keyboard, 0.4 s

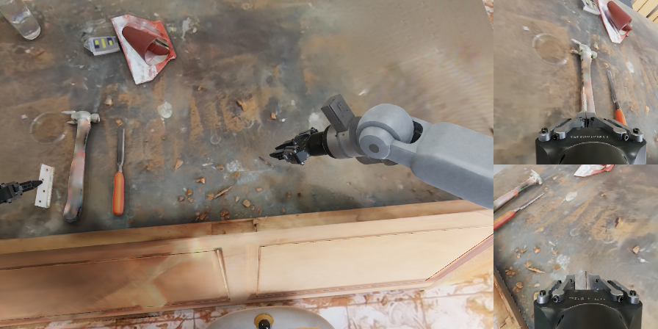R 67 892 389, -61 77 21, 59 25 77, 22. L -471 886 310, 40 73 55, 87 -50 3, 2. Camera 973, 0 93 37, 100 0 0

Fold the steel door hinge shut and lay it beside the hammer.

R> d4 f13 s3 i2 l8 x1 L> a25 f28 s4 k2 q1 j4 x2
